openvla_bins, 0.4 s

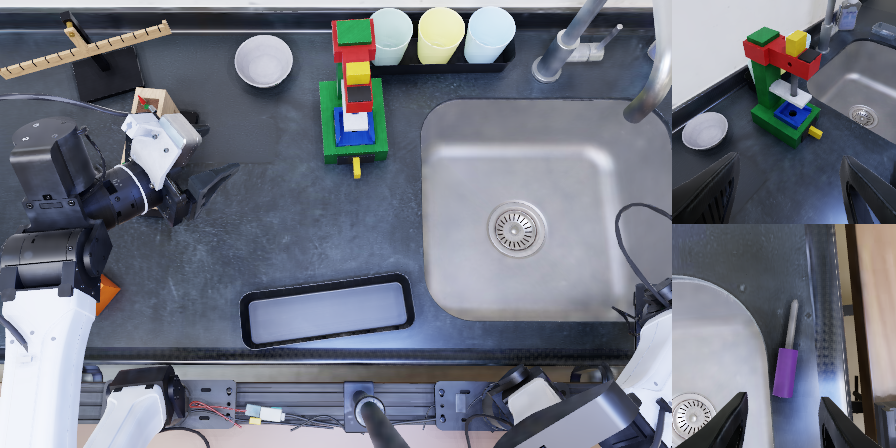R 473 153 815, 39 25 88, -12 97 -22, 41. L -144 -87 664, 72 -45 53, 62 76 -19, 59. Camera 885, 0 -24 -97

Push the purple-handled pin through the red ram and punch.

128 128 128 128 128 128 111 128 128 128 128 127 128 160
